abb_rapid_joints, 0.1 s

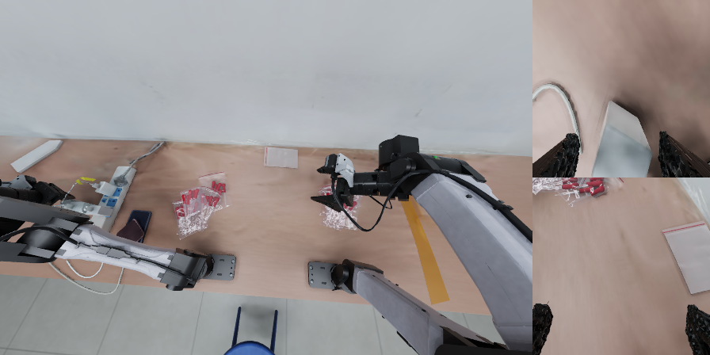R joints -9 76 56 -62 -51 -80, 248 -123 162, 20 76 -62, 97 -26 -1, 93. L joints 74 149 145 -71 6 15, 163 753 61, 16 23 -96, 85 -53 1, 55. Camera 71 16 573, 42 4 -91, 7 -100 -1
T_ROB_R: MoveAbsJ [-8.6,76.3,55.7,-62.3,-51.2,-80.2], vmax, fine, tool0;
T_ROB_R: g_MoveTo 93.1;
T_ROB_L: MoveAbsJ [74.0,148.8,145.1,-70.9,5.5,15.5], vmax, fine, tool0;
T_ROB_L: g_MoveTo 54.5;

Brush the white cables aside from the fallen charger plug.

T_ROB_R: g_MoveTo 94.0;
T_ROB_L: MoveAbsJ [73.9,149.6,144.3,-70.6,5.2,16.5], vmax, fine, tool0;
T_ROB_L: g_MoveTo 54.4;
